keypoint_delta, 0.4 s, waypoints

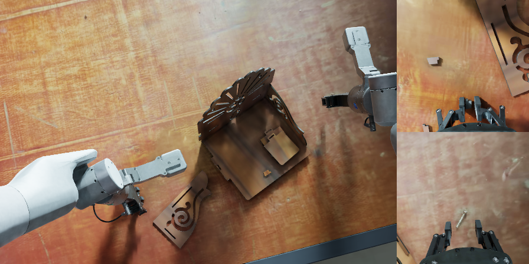R 313 1033 366, -6 94 34, 98 0 17, 38. L -136 1063 153, 17 98 8, 44 0 -90, 15. Camera 1075, 0 96 27, 100 0 0

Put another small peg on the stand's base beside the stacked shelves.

R501505500495500498504500500 L501500500496500504501500495
